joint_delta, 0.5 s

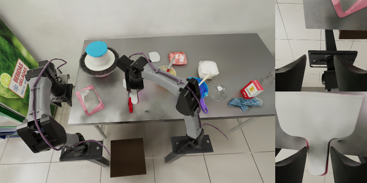R joints 49 116 112 -70 11 43, 286 7 155, 32 7 -95, 8 -100 -5, 43. L joints 16 79 75 -80 2 15, 201 371 180, 13 0 -99, 2 -100 0, 50. Camera -169 12 890, 51 -3 -86, -6 -100 0

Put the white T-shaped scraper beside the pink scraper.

R546664703468528568457 L500500500500500500499
